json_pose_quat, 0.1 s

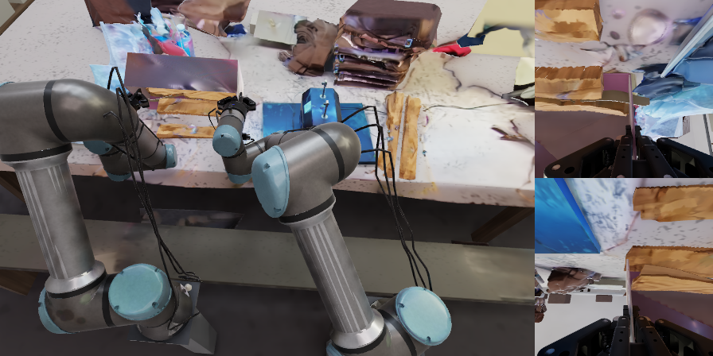R 683 177 384, 95 2 -31, -3 100 -1, 6. L 670 533 384, 96 2 -28, -3 100 -1, 6. Camera -155 22 1158, 55 3 -84, 8 -100 1
{"right": {"position": [0.683, 0.177, 0.384], "rotation": [0.586, -0.014, 0.811, 0.004], "gripper": 0.006}, "left": {"position": [0.670, 0.533, 0.384], "rotation": [0.598, -0.014, 0.801, 0.004], "gripper": 0.006}}

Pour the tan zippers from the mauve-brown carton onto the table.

{"right": {"position": [0.680, 0.175, 0.383], "rotation": [0.629, -0.013, 0.778, 0.006], "gripper": 0.000}, "left": {"position": [0.666, 0.533, 0.382], "rotation": [0.643, -0.014, 0.766, 0.004], "gripper": 0.000}}
